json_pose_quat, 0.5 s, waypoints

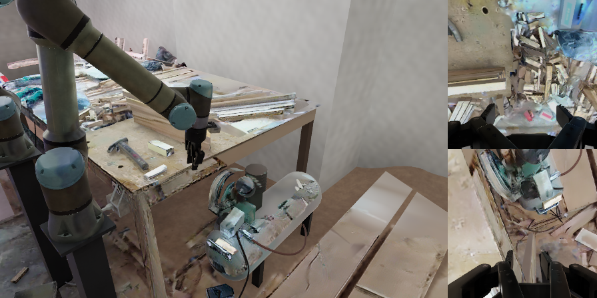R 432 -331 46, -6 14 -99, -35 -93 -11, 44. L 374 370 430, 49 1 -87, 1 100 2, 88. Camera -199 -1113 649, 63 61 -48, 70 -72 0
{"right": {"position": [0.432, -0.331, 0.046], "rotation": [0.064, -0.982, 0.176, 0.040], "gripper": 0.044}, "left": {"position": [0.374, 0.370, 0.430], "rotation": [0.253, 0.005, 0.967, 0.007], "gripper": 0.088}}

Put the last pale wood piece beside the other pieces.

{"right": {"position": [0.513, -0.429, -0.095], "rotation": [0.130, -0.911, 0.386, -0.056], "gripper": 0.043}}
